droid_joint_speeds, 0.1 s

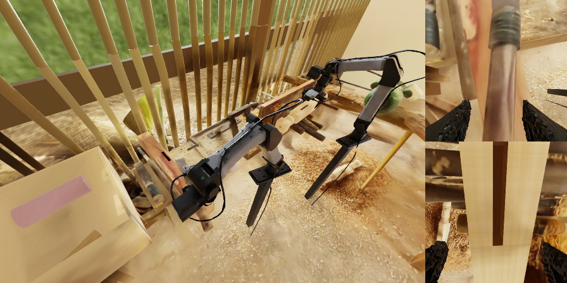R joints 21 94 75 -64 -2 -87, 297 -189 125, 10 7 -99, 95 30 12, 91. L joints 106 122 105 -77 34 104, -21 718 118, 55 10 -83, 8 -99 -6, 51. Camera -358 780 723, 66 -28 -70, -39 -92 0

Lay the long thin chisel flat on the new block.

[0.07, -0.36, -0.08, -0.01, 0.07, 0.10, 0.02, -0.21, 0.20, 0.27, 0.13, 0.00, -0.50, 0.45]
